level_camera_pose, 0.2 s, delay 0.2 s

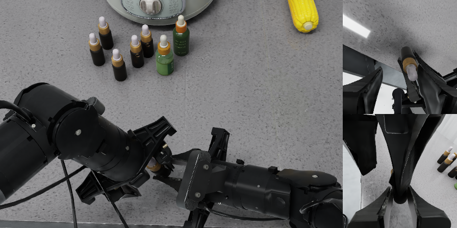R -23 614 272, -82 43 39, 30 -26 92, 21. L -45 581 250, 35 93 11, 77 -36 53, 51. Camera 690, -2 86 51, 100 2 0
R494654318418543539530474592021 L489645312535593511577464553051

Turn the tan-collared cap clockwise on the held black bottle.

R494654318419544538529473592011 L489645315535592517577461551052
